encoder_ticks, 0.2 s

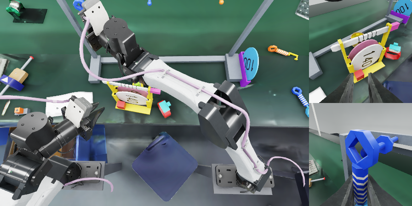R joints 51 136 114 22 6 0, 456 222 288, 70 71 1, 71 -70 1, 16. L joints -18 22 21 -26 19 10, 202 191 188, 71 -56 -43, -62 -78 -1, 20. Camera 55 3 715, 30 2 -95, 2 -100 -2
2623,3592,3349,2296,2111,2043,16,1849,2300,2291,1749,2262,2158,20

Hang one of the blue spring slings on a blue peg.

2617,3609,3375,2280,2105,2043,0,1849,2300,2291,1749,2262,2158,20
